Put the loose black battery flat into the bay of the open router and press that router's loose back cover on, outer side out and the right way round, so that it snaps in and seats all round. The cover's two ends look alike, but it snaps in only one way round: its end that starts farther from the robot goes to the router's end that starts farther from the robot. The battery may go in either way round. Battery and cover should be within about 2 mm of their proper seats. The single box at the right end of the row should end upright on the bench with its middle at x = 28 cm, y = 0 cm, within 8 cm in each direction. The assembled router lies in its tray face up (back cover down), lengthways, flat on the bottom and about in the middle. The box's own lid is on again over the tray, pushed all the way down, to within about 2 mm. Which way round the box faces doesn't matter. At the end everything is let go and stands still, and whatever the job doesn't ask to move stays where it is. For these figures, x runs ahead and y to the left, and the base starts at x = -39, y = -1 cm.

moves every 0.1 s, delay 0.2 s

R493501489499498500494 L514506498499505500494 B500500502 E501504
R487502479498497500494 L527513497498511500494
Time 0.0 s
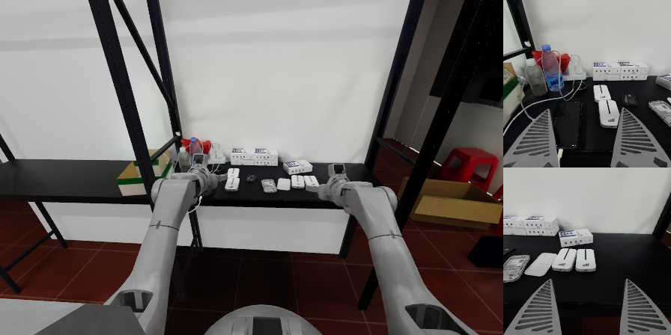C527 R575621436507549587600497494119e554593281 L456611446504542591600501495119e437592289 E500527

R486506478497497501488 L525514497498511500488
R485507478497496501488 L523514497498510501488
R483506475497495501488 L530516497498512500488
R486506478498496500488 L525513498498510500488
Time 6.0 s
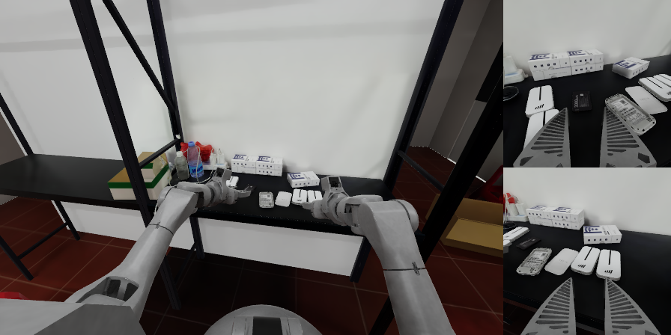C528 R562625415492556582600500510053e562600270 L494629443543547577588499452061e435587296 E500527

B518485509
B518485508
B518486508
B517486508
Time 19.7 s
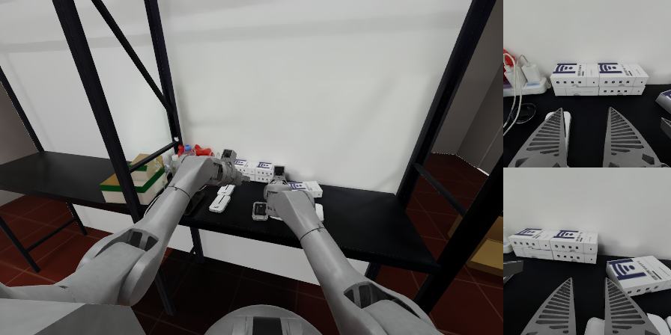C527 R534621442511547588599500488053e545584286 L493616455522556580596500474077e440571311 E500527

B493510486
B490514486
B489517484
B488518483
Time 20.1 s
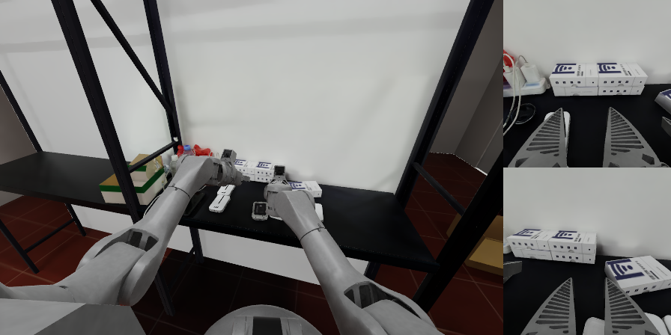C527 R535621442512547588599500487053e544584285 L493616455523556580596500473077e440571311 E500527

B487519483
B487519483
B487519483
B487519483
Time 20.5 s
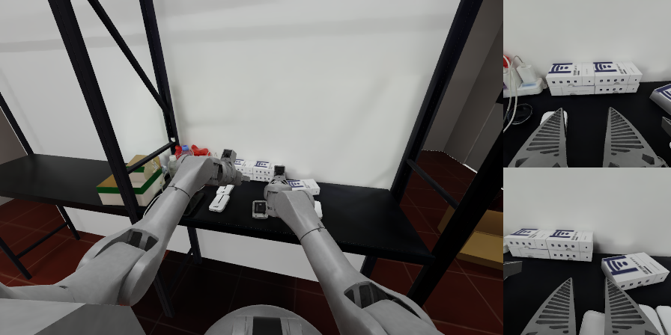C528 R532626437511547588599500487053e542589281 L490622450522556580596500473077e438576307 E500527

B487519483
B487519482
B487519482
B488519482
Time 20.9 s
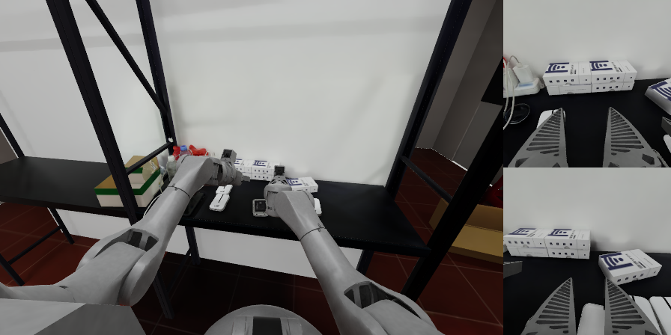C528 R527627438512547587599500487053e536590282 L485623451523556580596500472077e432578308 E500527

B488519483
B488519483
B487519483
B487519483
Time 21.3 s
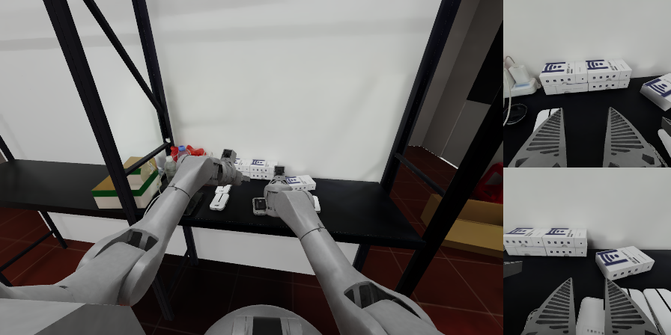C528 R529628438512547587599500487053e538591282 L488624451523556580596500472077e434579308 E500527

B487518483
B487518483
B487518483
B487519483
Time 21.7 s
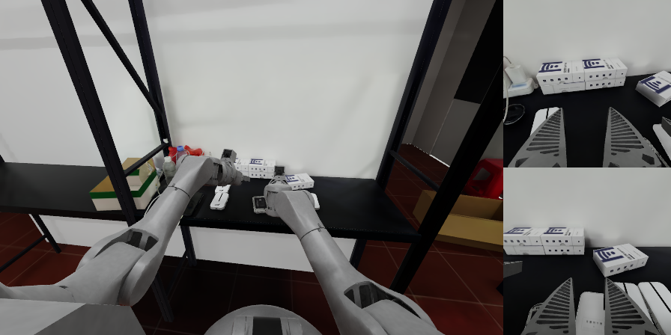C527 R527624437512547587599500487053e536587281 L486620451523556580596500472077e432574308 E500527

B487519483
B487519483
B487519482
B487519482
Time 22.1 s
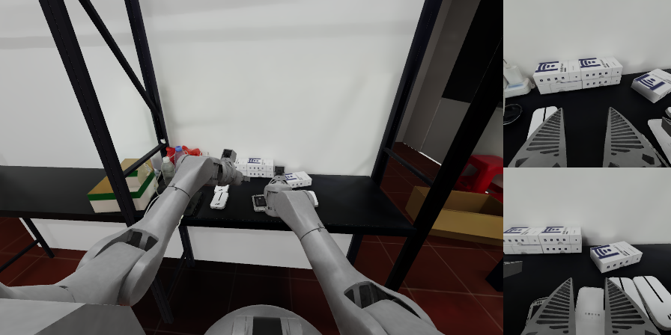C527 R529620440513547587599500486053e536583284 L487616454524556579596500472077e433571312 E500527

B487519483
B487519483
B487518483
B487518483
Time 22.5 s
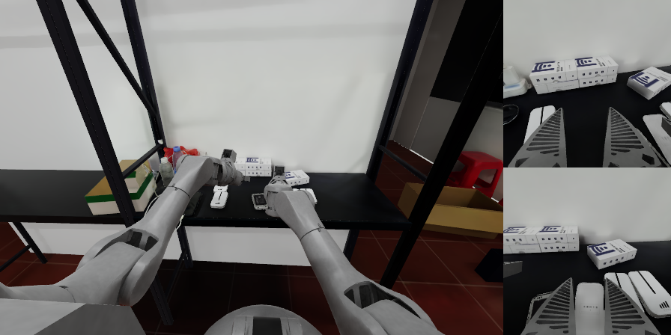C527 R528627439513547587599500485053e535591283 L487623454524556579596500471077e431578311 E500527

B487518483
B487518483
B490514488
B493510492
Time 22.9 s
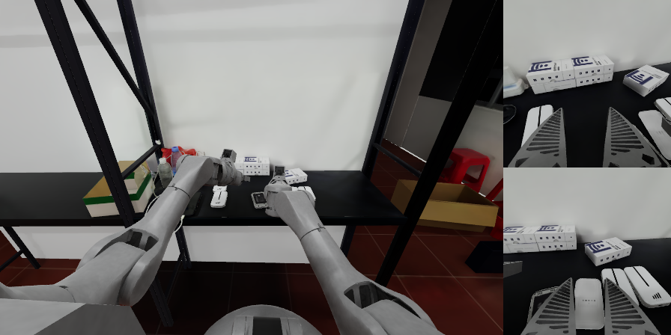C528 R527627437512547587599500487053e536590281 L485623450523556580596500473077e432577307 E500527

B495507496
B497504498
hold
hold
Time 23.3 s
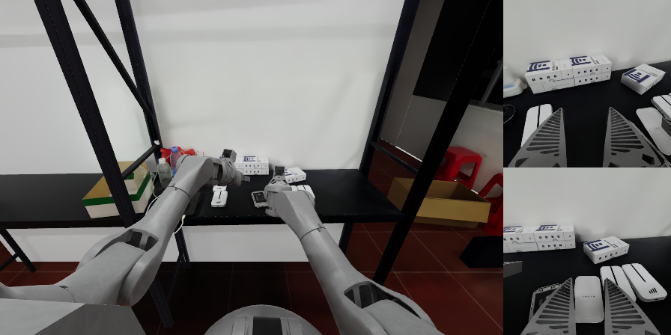C527 R527625439511547588599500488053e538588284 L485621452522556580596500474077e433575309 E500527

hold
R499507502
R499513503
R498515503
R498512503
R499509503e508501504
